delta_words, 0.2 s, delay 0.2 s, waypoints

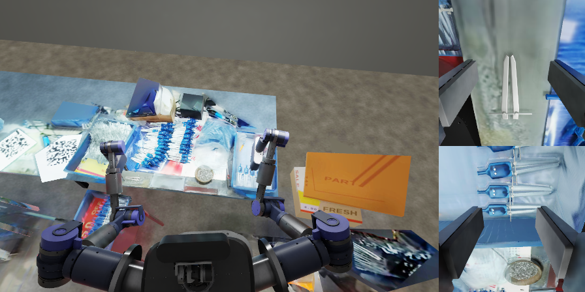R 201 1163 606, -9 100 2, -15 1 -99, 43. L -547 1279 591, 0 100 0, 12 0 99, 59. Camera 1320, 1 85 53, 100 -2 0

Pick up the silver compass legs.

R tipaway 0 close 1 L right 4 down 12 near 3 cw 1 close 23
